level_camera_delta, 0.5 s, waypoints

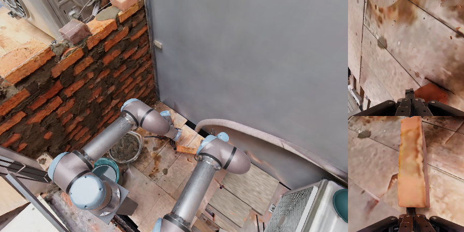R 220 1506 481, -37 93 -6, 15 12 98, 0. L 9 1508 518, 26 71 -66, 13 65 75, 0. Camera 1588, 0 88 48, 100 0 0

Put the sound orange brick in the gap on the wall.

R489505507500500502499 L505502505499500499500
